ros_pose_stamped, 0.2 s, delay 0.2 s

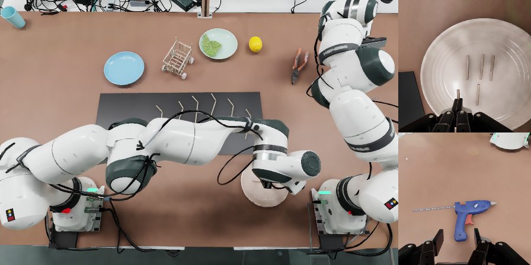R 527 -657 93, -66 -15 -74, -22 98 0, 54. L 91 -215 45, 12 14 -98, -99 7 -11, 3. Camera -105 33 1017, 36 0 -93, 1 -100 0
right_pose: {position: {x: 0.5271, y: -0.6574, z: 0.0934}, orientation: {x: 0.102, y: -0.926, z: 0.039, w: 0.361}}
right_gripper: {position: 0.0544}
left_pose: {position: {x: 0.0908, y: -0.2148, z: 0.0448}, orientation: {x: -0.682, y: 0.726, z: 0.011, w: 0.093}}
left_gripper: {position: 0.0032}

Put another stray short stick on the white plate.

right_pose: {position: {x: 0.5271, y: -0.6575, z: 0.0933}, orientation: {x: 0.102, y: -0.926, z: 0.040, w: 0.361}}
right_gripper: {position: 0.0539}
left_pose: {position: {x: 0.0802, y: -0.2187, z: 0.0476}, orientation: {x: -0.662, y: 0.743, z: 0.013, w: 0.098}}
left_gripper: {position: 0.0002}
